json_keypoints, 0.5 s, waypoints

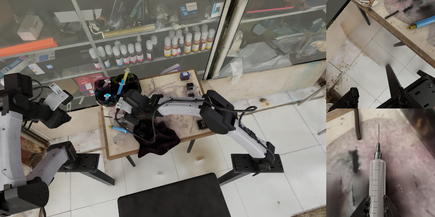R 223 187 15, 17 62 -77, 96 -27 0, 14. L 131 382 198, 32 -22 -92, -59 -81 -1, 40. Camera -182 1 837, 48 1 -88, 0 -100 -1
{"right": {"points": [202.4, 112.9, 106.6, 206.8, 191.6, 14.6, 239.4, 182.4, 14.5]}, "left": {"points": [93.0, 408.6, 308.9, 113.5, 358.4, 197.8, 148.6, 406.6, 198.4]}}

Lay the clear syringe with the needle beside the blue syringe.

{"right": {"points": [202.0, 113.9, 108.2, 194.4, 196.7, 16.6, 252.2, 180.5, 16.8]}, "left": {"points": [93.0, 408.4, 308.8, 113.3, 358.1, 197.7, 148.6, 406.5, 198.4]}}
